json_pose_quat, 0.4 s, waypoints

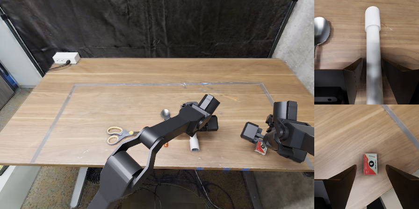R 364 -372 55, 42 -28 -86, -53 -85 1, 57. L 472 -112 19, 56 -9 -82, -1 -99 11, 38. Camera 23 19 632, 68 2 -73, 2 -100 -2
{"right": {"position": [0.364, -0.372, 0.055], "rotation": [0.077, 0.928, -0.267, 0.249], "gripper": 0.057}, "left": {"position": [0.472, -0.112, 0.019], "rotation": [0.052, 0.955, 0.013, 0.291], "gripper": 0.038}}

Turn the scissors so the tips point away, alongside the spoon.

{"right": {"gripper": 0.058}, "left": {"position": [0.470, -0.112, 0.023], "rotation": [0.056, 0.955, 0.013, 0.292], "gripper": 0.039}}
